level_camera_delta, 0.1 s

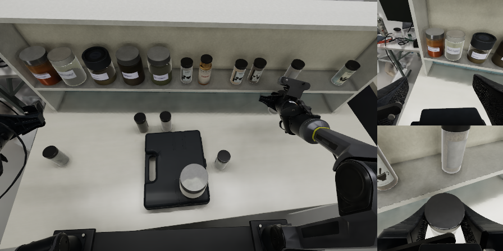R 355 531 444, 28 54 79, 95 -2 -32, 42. L -408 385 265, -26 42 87, 96 0 29, 99. Camera 694, 3 86 52, 100 -3 0

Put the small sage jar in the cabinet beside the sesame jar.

R527474500495479502458 L500500500500500500501
